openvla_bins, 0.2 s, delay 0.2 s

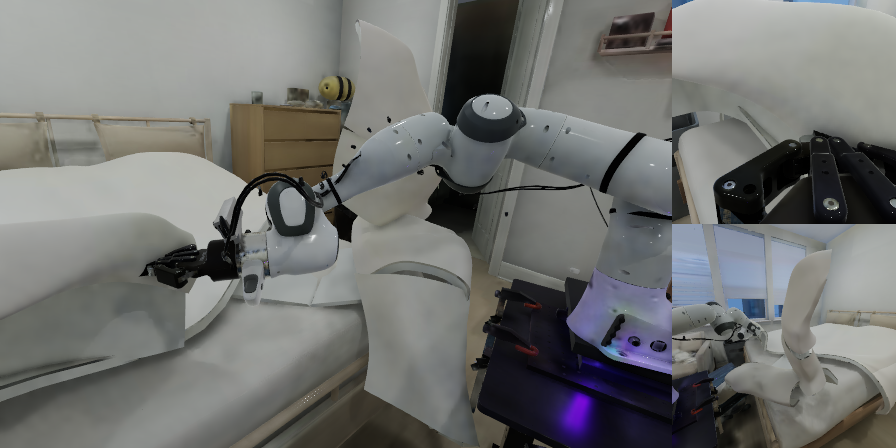R -338 78 562, -98 10 -17, -20 -32 92, 0. Camera 561, 6 -95 -32

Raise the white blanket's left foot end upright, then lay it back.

140 143 119 129 126 124 0
